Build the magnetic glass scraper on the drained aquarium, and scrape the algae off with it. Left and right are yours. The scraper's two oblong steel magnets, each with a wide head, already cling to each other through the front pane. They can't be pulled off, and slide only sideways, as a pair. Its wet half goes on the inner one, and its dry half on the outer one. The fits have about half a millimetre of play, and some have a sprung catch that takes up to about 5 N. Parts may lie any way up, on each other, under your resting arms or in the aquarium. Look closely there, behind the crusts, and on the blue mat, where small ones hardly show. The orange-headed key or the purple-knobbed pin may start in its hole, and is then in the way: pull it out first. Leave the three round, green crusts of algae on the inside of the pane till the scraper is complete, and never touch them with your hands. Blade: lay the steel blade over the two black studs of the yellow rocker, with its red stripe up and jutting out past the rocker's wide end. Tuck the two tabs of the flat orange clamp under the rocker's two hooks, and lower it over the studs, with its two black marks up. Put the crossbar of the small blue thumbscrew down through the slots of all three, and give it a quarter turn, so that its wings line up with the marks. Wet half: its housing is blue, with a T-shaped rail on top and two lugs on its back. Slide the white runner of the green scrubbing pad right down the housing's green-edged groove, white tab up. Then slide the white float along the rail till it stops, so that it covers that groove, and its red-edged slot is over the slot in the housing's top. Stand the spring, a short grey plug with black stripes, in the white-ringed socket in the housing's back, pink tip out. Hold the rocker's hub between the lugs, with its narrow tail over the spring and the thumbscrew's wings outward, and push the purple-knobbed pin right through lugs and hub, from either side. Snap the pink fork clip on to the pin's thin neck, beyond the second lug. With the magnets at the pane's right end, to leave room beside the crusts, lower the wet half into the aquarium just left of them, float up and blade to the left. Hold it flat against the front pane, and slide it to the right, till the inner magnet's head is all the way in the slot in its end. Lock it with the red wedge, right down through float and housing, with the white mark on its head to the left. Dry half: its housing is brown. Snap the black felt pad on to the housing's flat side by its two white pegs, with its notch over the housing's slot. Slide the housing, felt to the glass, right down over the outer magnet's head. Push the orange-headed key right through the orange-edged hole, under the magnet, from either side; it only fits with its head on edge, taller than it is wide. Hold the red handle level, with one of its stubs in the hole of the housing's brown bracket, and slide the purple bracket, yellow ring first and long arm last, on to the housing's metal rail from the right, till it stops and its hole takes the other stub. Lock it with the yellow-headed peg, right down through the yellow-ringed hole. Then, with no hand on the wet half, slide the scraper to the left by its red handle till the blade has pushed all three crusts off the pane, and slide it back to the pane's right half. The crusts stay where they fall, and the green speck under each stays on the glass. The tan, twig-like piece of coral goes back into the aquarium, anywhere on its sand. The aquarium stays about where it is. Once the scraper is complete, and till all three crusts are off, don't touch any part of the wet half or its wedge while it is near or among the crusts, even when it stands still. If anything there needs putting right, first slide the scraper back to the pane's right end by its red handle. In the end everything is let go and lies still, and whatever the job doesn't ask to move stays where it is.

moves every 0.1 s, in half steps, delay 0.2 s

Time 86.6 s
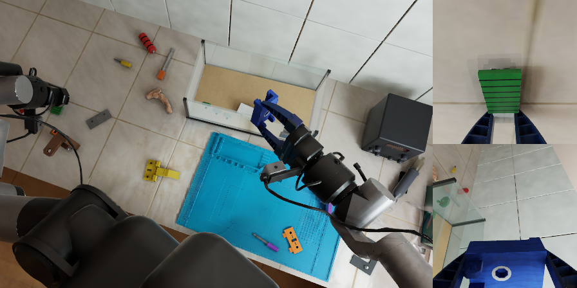C574 R519700322428510568500401514078e589661215 L382766366511592537404500529019e380694275

R424504425538464493490e491530512
R446506439527472495490e494522509
R469502465517484497490e496514505
R487502487506496499490e498506501
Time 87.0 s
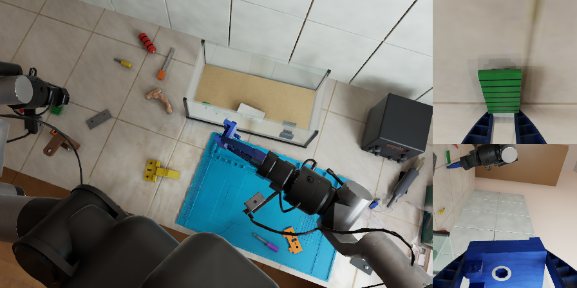C574 R502700306412499547492402483078e587667218 L382766366511592537404500529019e380694275

R496500498
hold
hold
hold
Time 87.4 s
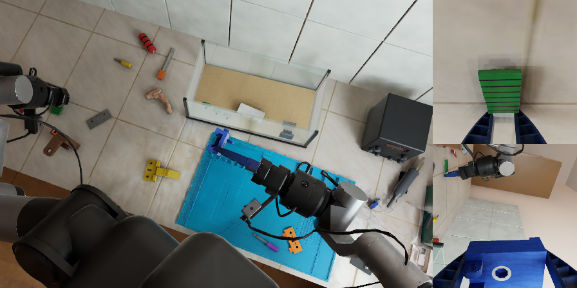C574 R501701305411498545492402480078e587668218 L382766366511592537404500529019e379693275

L500466500
L500430500
L497400511
L498398508
L498438508
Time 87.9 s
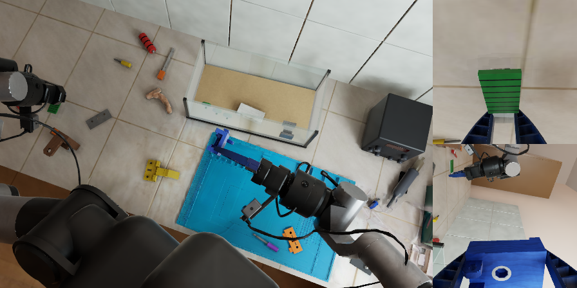C574 R501701305411498545492402480078e587668218 L382755365512593536404501529019e378690274

L500476507
L499494503
L500494504
L501494506
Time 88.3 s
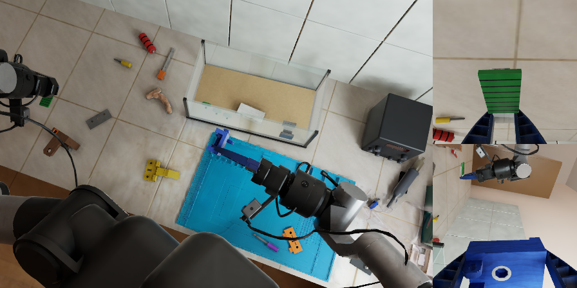C574 R501701305411498545492402480078e587668218 L382748365511593536404500529019e376686274

L501494506
L501494506
L500494504
L500494504
L500494504
L500496504
L502496503
L502496503
L502496503
L499496503
L499498503
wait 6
L524500504500500493490e503508501
L588504510502498473490e511526503
L672504509502498445490e525550506
L747484506498502424490e540572515
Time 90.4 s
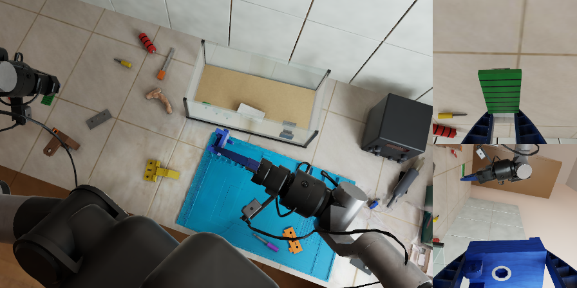C574 R501701305411498545492402480078e587668218 L389747367519591537404508528019e378689276

L798446493493508408490e557584524
L824398473487516398490e572586533
L815352443481524397490e586582537
L677400460490518441490e554548523
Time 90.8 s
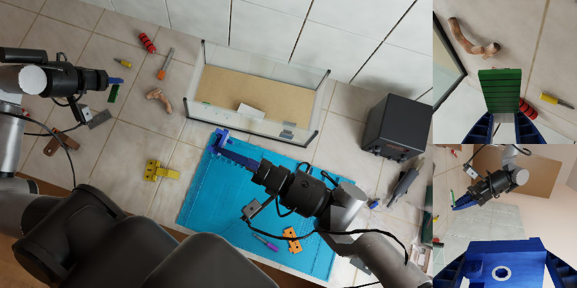C574 R501701305411498545492402480078e587668218 L447737365572563531430566529019e387702279

L651386445488522446490e558540526
L682334410477532427490e580548531
L673312387479542428490e587544536
L609352405483536449490e572528529
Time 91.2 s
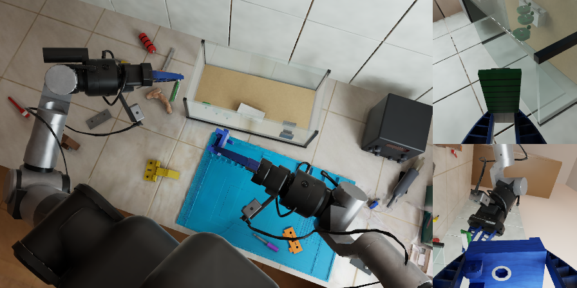C574 R501701305411498545492402480078e587668218 L489707351598520509478594526019e401713285

L557410439490524469490e545516517
L522466475497510488490e520506506
L506494494
hold
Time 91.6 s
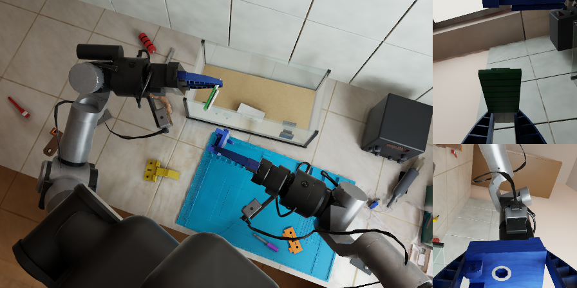C574 R501701305411498545492402480078e587668218 L503686338599495491507598519019e411718289

hold
hold
L521534492e514514484
L555592476e535536458
L565604465e540538450
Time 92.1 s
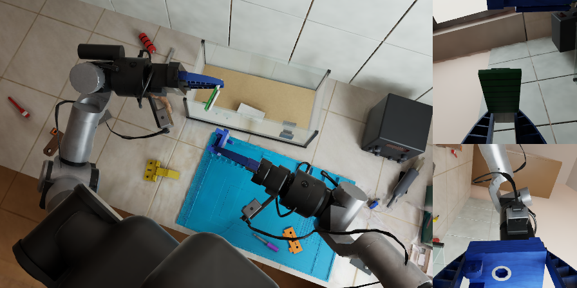C574 R501701305411498545492402480078e587668218 L505688337599495491507598521019e413720288

L535556476e520520471
L507514493
hold
hold
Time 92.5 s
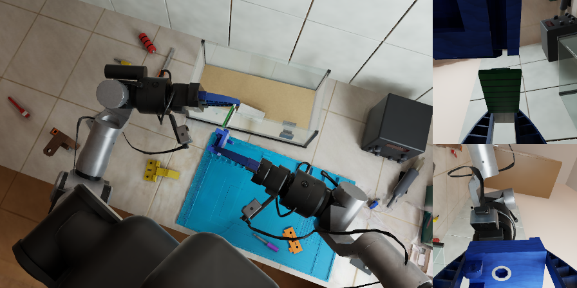C574 R501701305411498545492402480078e587668218 L513701333599495491507598520019e418724282

hold
L495502496e496502490
L488504484499498498490e493506476
L484504482501496497490e491506470
L490502492e497504483
hold
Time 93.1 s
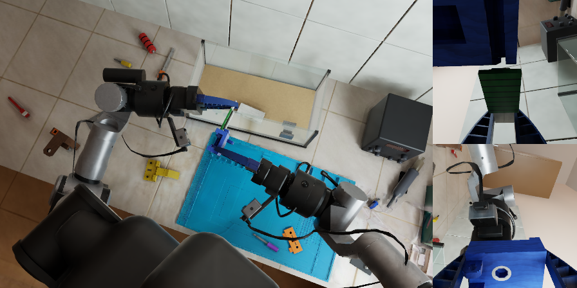C574 R501701305411498545492402480078e587669218 L511702331600494492507598520019e417725280

hold
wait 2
L498500497
L496500493
L495502491
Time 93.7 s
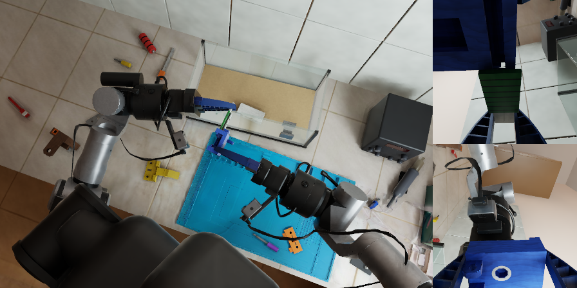C574 R501701305411498545492402480078e587669218 L511702330600494493508598520019e417725277

L495504491
L497502495
L497502495
L496502493
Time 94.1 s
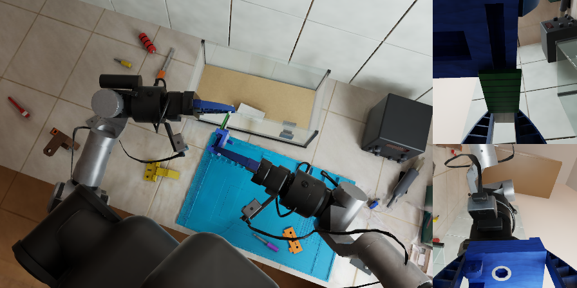C574 R501701305411498545492402480078e587669218 L510702329600494493507598520020e416725276

L495502491
L495502491
L497502495
L497502495
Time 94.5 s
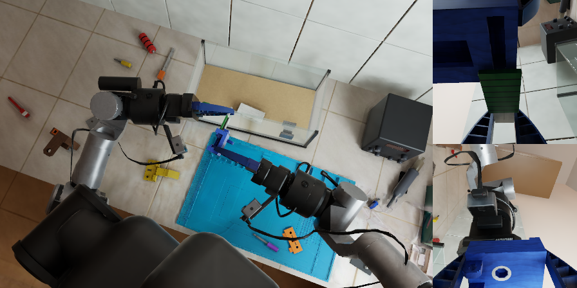C574 R501701305411498545492402480078e587669218 L509703327600494493507598520020e415725275

L496502493e487496498
L495502491e486496497
L495504491
L497502495
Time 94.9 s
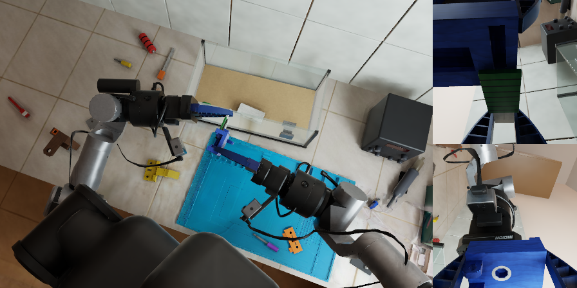C574 R501701305411498545492402480078e587669218 L509703326600494493508598520020e414725274

L497502495
L496504490
L496504490
L495502491
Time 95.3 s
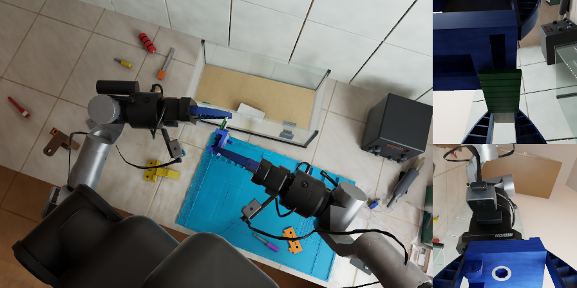C574 R501701305411498545492402480078e587669218 L508703325600494493507598520020e413725272

L496502493
L496502493
L496502493
L496502493e486494497
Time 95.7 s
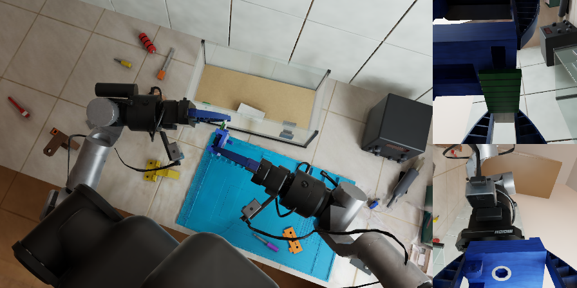C574 R501701305411498545492402480078e587669218 L507703324600494493507598520020e413725271

L495502491e486494497
L495504489
L496504490
L495504491
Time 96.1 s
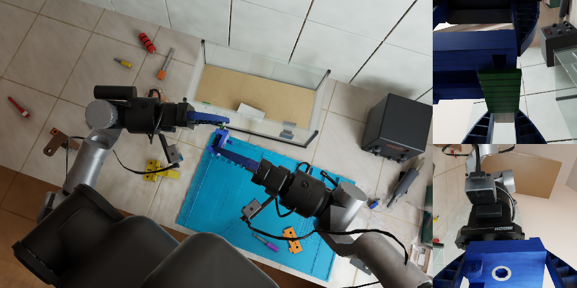C574 R501701305411498545492402480078e587669218 L507704322600494493507598520020e411725269

L495504491
L497502495
L497502495
L495502491
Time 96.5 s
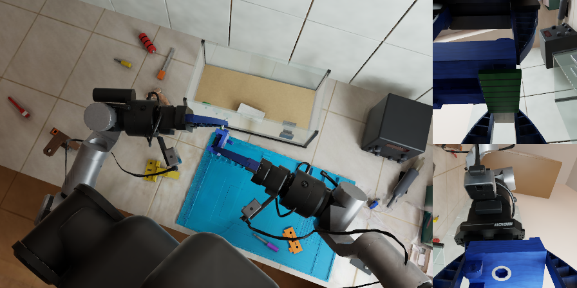C574 R501701305411498545492402480078e587669218 L506704321600494493508598520020e410725268

L495502491
L495502491e486494497
L497502495e487494498
L498504497
